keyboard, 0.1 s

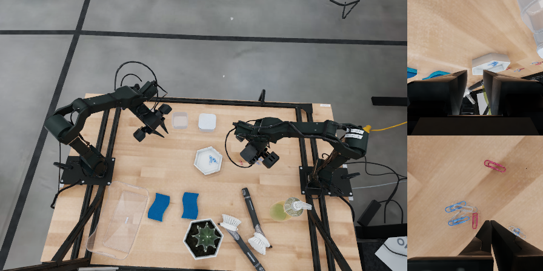R 230 981 341, 0 100 0, -67 0 74, 0. L -150 951 412, 59 71 -39, 67 -15 73, 19. Camera 1052, 2 92 39, 100 -2 0

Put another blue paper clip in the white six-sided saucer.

-
